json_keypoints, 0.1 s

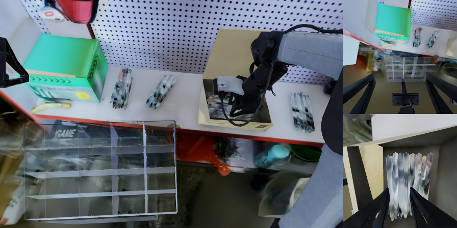R 374 -218 45, 0 26 -96, 99 -12 -4, 43. L 279 275 312, 45 0 -89, 1 -100 1, 98. Camera 56 -3 550, 51 -4 -86, -5 -100 2
{"right": {"points": [374.3, -249.5, 160.6, 342.6, -214.0, 46.0, 405.2, -221.7, 43.7]}, "left": {"points": [225.0, 275.1, 418.7, 279.8, 215.6, 312.2, 278.2, 333.8, 310.9]}}

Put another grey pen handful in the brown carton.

{"right": {"points": [374.7, -251.0, 144.6, 337.2, -215.3, 30.1, 410.9, -223.8, 27.4]}, "left": {"points": [225.0, 275.1, 418.8, 279.9, 215.6, 312.4, 278.3, 333.8, 311.1]}}
